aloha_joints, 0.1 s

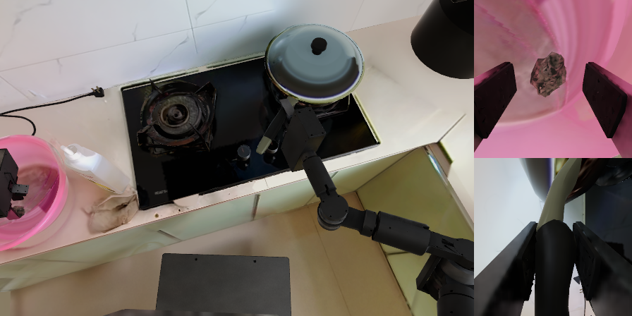R joints 141 -62 3 96 -33 -51 16, 572 -179 180, 94 31 -15, -19 9 -98, 24. L joints -126 -37 138 -102 -62 114 36, 303 570 67, -32 21 -92, -92 -31 25, 53. Camera 159 -76 832, 37 3 -93, 3 -100 -2
[-2.203, -0.648, 2.412, -1.783, -1.080, 1.981, 0.627, 0.62, 2.468, -1.078, 0.053, 1.674, -0.585, -0.897, 0.275, 0.28]

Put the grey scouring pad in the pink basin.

[-2.203, -0.649, 2.412, -1.783, -1.080, 1.981, 0.627, 0.66, 2.468, -1.078, 0.053, 1.674, -0.585, -0.897, 0.275, 0.00]
